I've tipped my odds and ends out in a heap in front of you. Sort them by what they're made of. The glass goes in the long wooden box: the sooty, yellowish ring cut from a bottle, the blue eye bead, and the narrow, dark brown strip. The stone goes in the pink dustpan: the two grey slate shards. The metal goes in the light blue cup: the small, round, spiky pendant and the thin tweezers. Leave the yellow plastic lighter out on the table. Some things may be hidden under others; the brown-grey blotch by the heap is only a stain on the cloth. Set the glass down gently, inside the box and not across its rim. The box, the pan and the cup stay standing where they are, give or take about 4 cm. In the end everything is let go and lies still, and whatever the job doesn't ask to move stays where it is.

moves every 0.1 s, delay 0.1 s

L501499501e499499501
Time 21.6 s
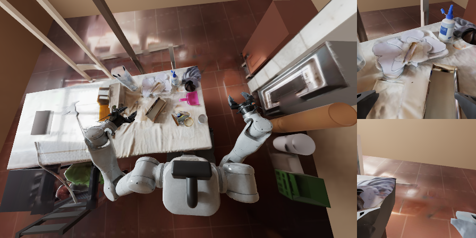C576 R582664330478529593597499524079e570689212 L402663308532556576592500461079e396657188

L504498503500502501500e496496503
L509496506499505503500e491491507
L514495509498507504500e486486511
L518493511498509505500e483481515
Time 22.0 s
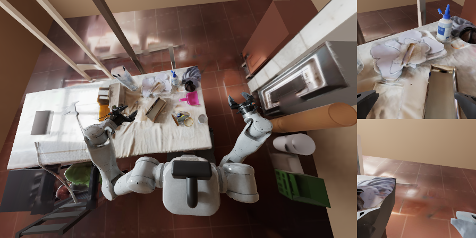C576 R582664330478529593597499524079e570689212 L404661310534557574590502457079e394654190

L522493513498510507500e482477518
L526493514497512508500e481473522
L531494514497513509500e480468527
L535495514496514510500e482464530
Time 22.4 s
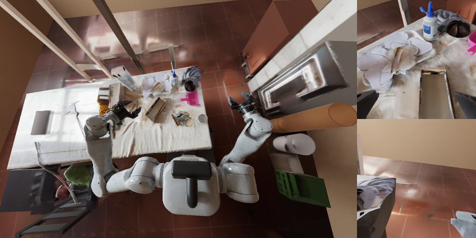C576 R582664330478529593597499524079e570689212 L414658316539563567582510444079e387644199

L539498512495516510500e484461535
L542500511495517511500e488459538
L544503509494517512500e493457541
L547506506494517512500e498456544
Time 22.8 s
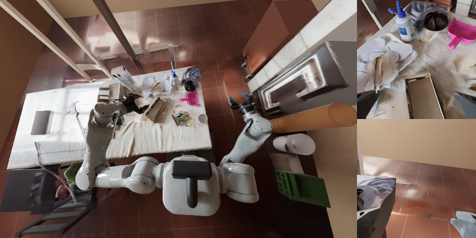C576 R582664330478529593597499524079e570689212 L433656321542575551562518423079e381626216

L548509503494517513500e504456546
L548513500493517513500e510456547
L546515497493517513500e516456547
L545517493493516513500e522459546
